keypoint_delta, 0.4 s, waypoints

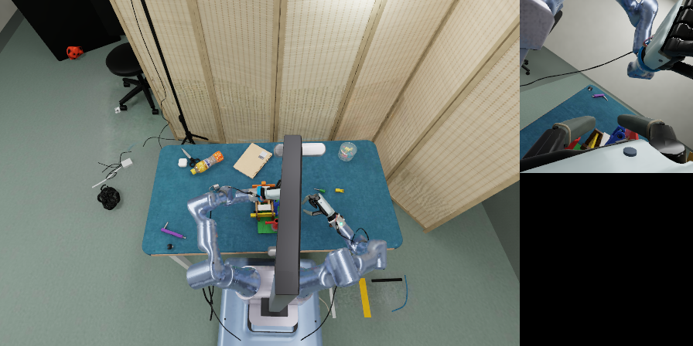R 187 1167 481, -98 1 -21, -18 -55 81, 23, tips -6 73 133, -4 120 140, -12 86 85, -30 86 81, -49 91 78. L 128 1046 573, 52 -7 85, 82 -23 -52, 13, tips -8 76 132, -6 115 139, 5 86 85, 23 87 81, 41 93 78. Camera 1403, -1 87 49, 100 1 0

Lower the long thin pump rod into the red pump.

R500500500501503495499497504t500500500i500500500r500500500l500500500 L501531473540520458568499453t500500500i500499500m500500500
